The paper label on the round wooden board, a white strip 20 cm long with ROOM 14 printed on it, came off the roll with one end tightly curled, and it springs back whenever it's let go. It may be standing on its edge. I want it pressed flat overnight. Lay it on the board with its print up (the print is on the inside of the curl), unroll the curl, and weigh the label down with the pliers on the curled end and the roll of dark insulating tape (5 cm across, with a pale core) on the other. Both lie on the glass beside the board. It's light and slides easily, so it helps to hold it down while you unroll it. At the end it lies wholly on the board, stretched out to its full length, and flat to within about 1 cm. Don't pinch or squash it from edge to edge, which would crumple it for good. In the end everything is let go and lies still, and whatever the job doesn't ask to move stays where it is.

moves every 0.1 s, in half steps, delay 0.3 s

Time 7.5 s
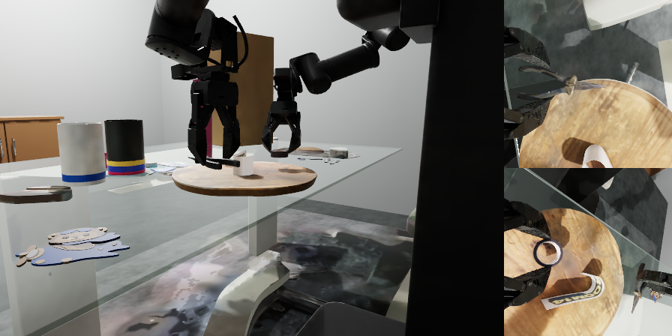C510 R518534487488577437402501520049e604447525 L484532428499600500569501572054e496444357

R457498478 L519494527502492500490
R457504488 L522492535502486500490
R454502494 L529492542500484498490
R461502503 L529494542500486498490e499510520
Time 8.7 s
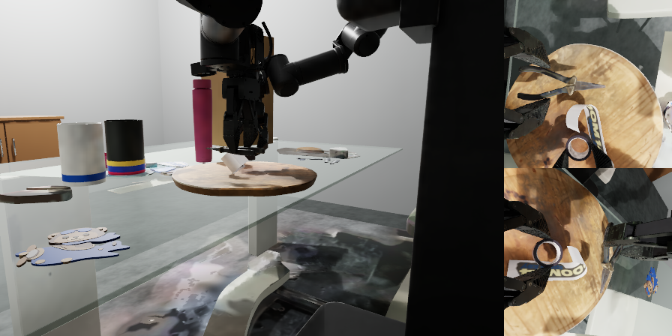C510 R495535483490577436401500516049e581451521 L497529453500600500543500590054e501453371

R485502520 L514504558500490502490
R485504520 L519502555500492500490
R489502511 L510500532
R491500509 L507500525500498502490
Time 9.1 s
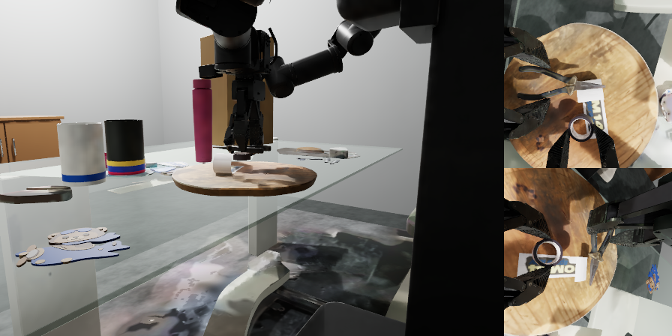C510 R493536488490577437401500516049e577450522 L501529465500600500536500593054e497454380

R493500507 L508502527500496502490
R493502509 L510500530500496500490
R493502507 L505500523
R495502505 L504500519500498500490
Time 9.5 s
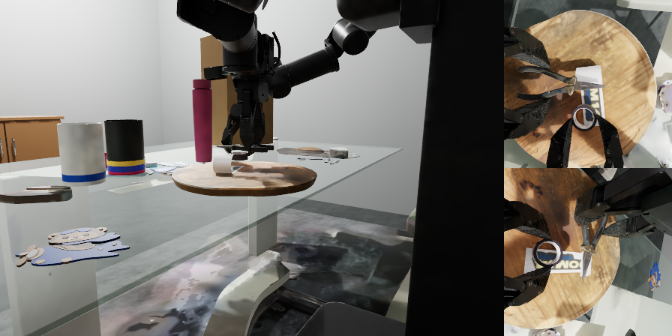C510 R491536490490577437401500516049e575449523 L503530471500600500533500594054e495454386

R496500503 L506500517
R496500503 L506502515500498500490e482492516
R495500505 L506502515e478490517
R495502505 L502500514500498502490
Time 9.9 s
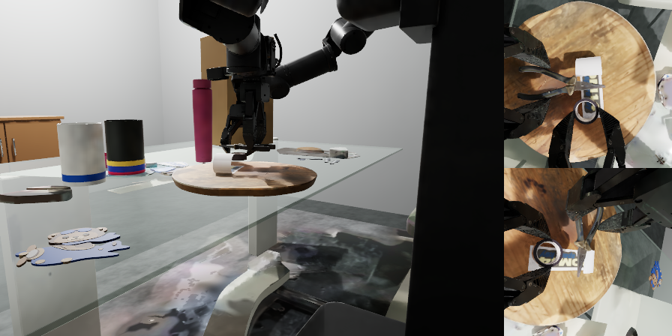C510 R491536492490577437401500516049e573449523 L504530475500600500531500595054e494454390

R496502501 L501500508
L503500504
Re497494510 Le487494504
Re499494510 Le487494504
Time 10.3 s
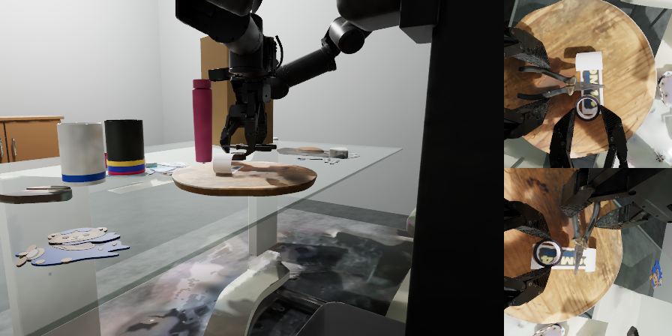C510 R490536493490577437401500516049e572448524 L505530477500600500529500596054e492453393

R501500506
hold
hold
hold
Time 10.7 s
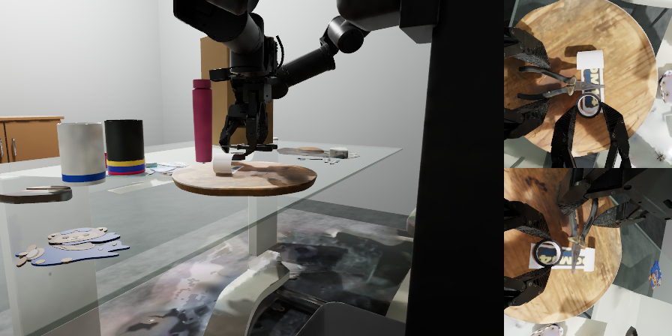C510 R490536492490577437401500516049e572448524 L505530477500600500529500596054e491453393

hold
hold
hold
hold
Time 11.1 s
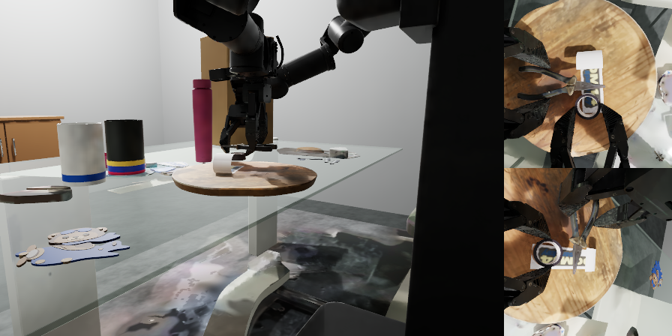C510 R490536492490577437401500516049e572448524 L505530477500600500529500596054e491453393

R492518503 L498524500500494500490
R485536504 L494550497500488500490
R492532503 L489558489498488500490
R496520499 L488552486498490500490
R498510500 L470534484500494500490e483490494
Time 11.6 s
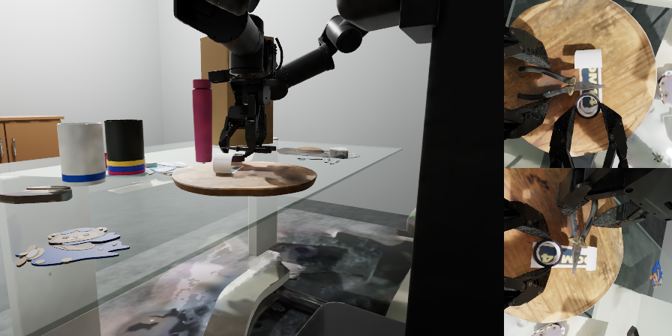C510 R489540493490577437401500516049e569447524 L504535478499600501525500597054e491453393

R500506500 L457520478e469484488
R504504501 L448510465
R504504501 L461506457
R504504501 L477504448
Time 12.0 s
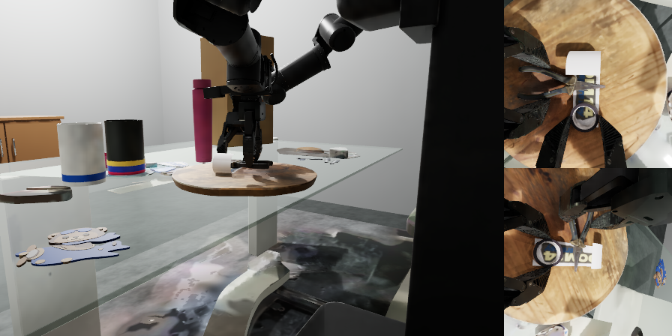C510 R488542493490576436401500516049e565447522 L499542474500600501521499598054e490452391

R504504499 L481504443
R504504499 L491502464
R504504499e499494510 L492502469
R504504499e498494512 L492500469
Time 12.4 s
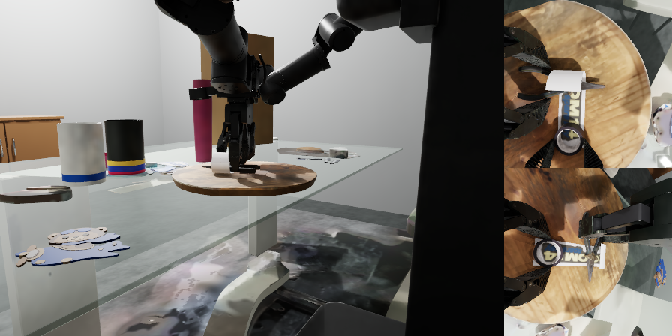C510 R487542493490577436401500516049e565447523 L493543465500600500521500598054e487449384

R505504505 L489504460e483482474
R505504505 L493502477e484486486
R503504504 L494500483
R503504504 L494500483
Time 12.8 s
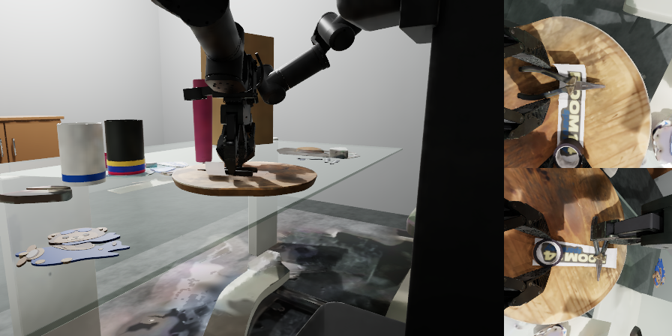C510 R487542492489576436401499516049e564446523 L491543459500600500520500598054e485447379

R505504505 L494502481
R505504505 L496502481
R503504504 L500502488
R503504504 L498504488
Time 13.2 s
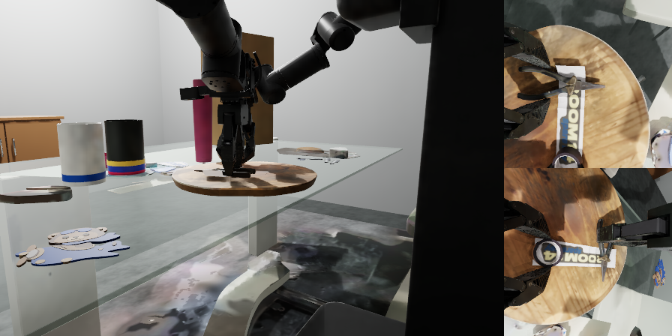C510 R487542492489576436401499516049e564446524 L490543455499600500521500598054e483445376

R505504505 L498506488
R505504505 L496506485
R503504504 L499504492e492492499
R503504504 L499502494e492494501
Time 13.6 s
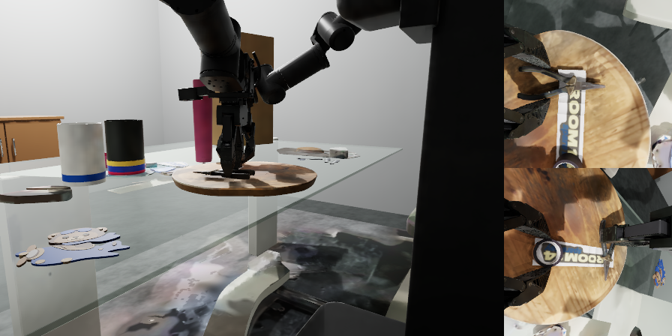C510 R487542492489576436401499516049e564446524 L490544453500600500521500598054e483445374

R505504505 L499502494
R505504505 L499502496
R503504504
R503504504
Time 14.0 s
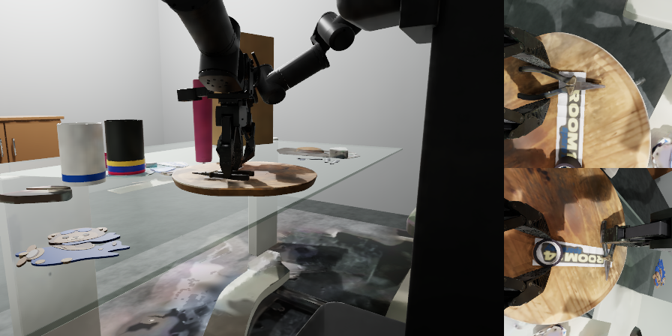C510 R487542492489576436401499516049e564446524 L490544453500600501521500598054e482444374

R505504505
R505504505
R503502504
R503502504
R503502504500500498514 L500500498500500500514
R505502505500500498510 L500500498500500500506
R505486507500500500520 L500486500500500500519
R499466506500500502515 L502474502500500500515
R500444518500500502513 L498452500500500500514
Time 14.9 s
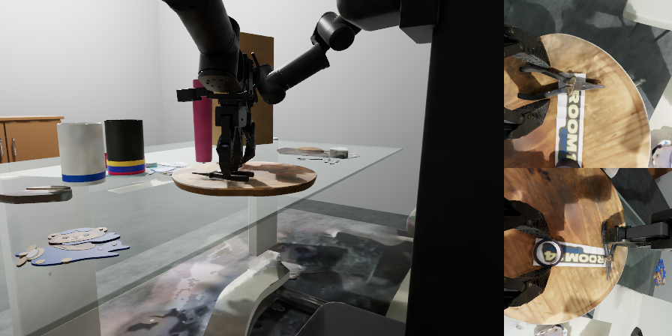C510 R488542493490577437401500516056e566446524 L489544452499600500521500598060e482443373

R502430529500500502507 L497434496500500500507
R505418541 L491416491
R510414548 L492408485
R504446533 L491442493
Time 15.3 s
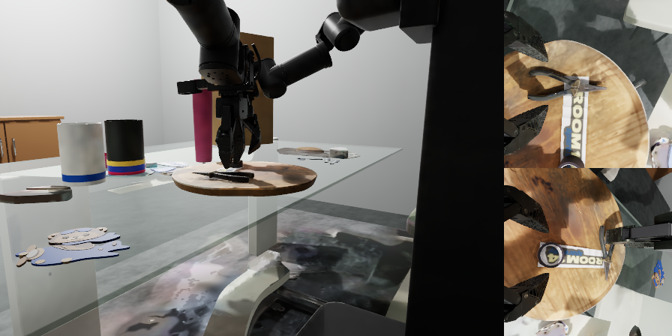C510 R489533497490577437401501516072e571445529 L490536450500600499521501598076e480441370

R498480512 L496480501e487486494
R498494498 L500496502e490492501
R497496496
R496496497
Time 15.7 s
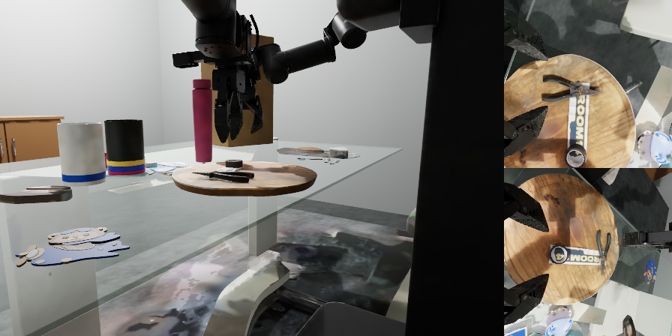C510 R491523503490577437401500516073e577442534 L489525448500600499521501598077e478437366

R496496497
R498496498
hold
hold
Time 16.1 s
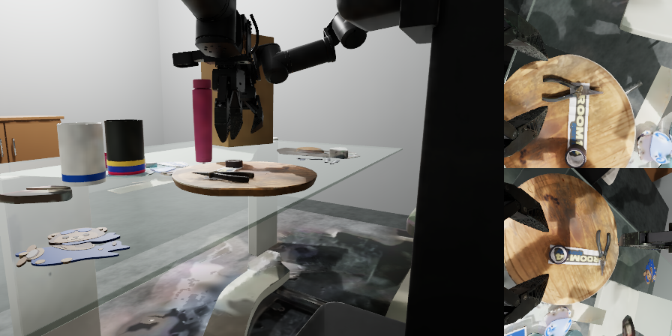C510 R491523503490577437401500516073e577442534 L489524448500600499521501598077e477436366

hold
hold
hold
hold
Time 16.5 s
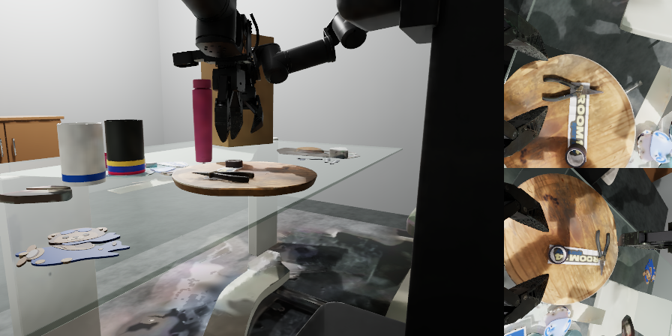C510 R491522503490577437401500516073e577442534 L489524448500600500521501598077e477436366

hold
hold
hold
hold
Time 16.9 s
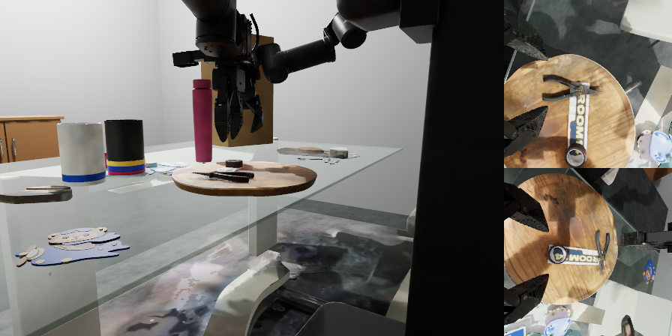C510 R491522503490577437401500516073e577442534 L489524448500600500521500598077e477436366

hold
hold
hold
hold
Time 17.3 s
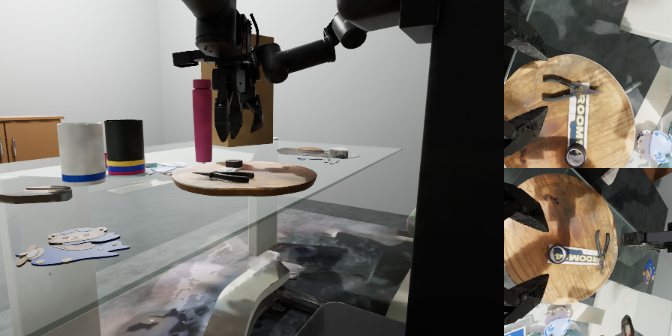C510 R491522503490577437401500516073e577442534 L489524448500600500521500598077e477436366

done
